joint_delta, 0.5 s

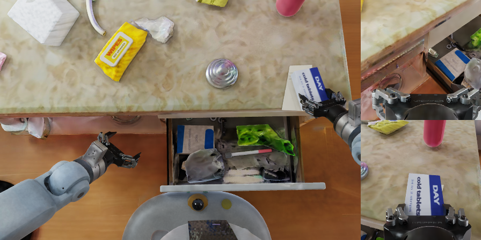R joints -58 -2 -4 119 87 -13 17, 459 -343 446, 68 17 -72, 25 -97 0, 67. L joints 30 -8 46 -122 -63 19 -11, 333 217 336, 44 -37 -82, -64 -77 1, 103. Camera 171 54 1426, 21 0 -98, -2 -100 0

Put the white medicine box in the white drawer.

R476437453593520578564460 L500500500500500500500501
